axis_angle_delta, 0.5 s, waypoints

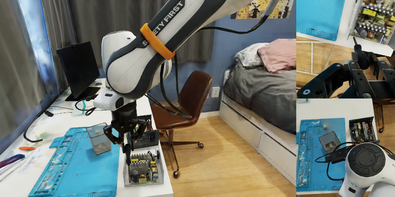R 422 339 175, -3 1 -100, -11 -99 -1, 21. Camera -1 456 535, 83 -38 -40, -43 -90 -2

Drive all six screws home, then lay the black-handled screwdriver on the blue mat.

position: 0.0 -0.2 -0.5; rotation: -0.22 -0.62 -0.76 2.4; gripper: 0.0
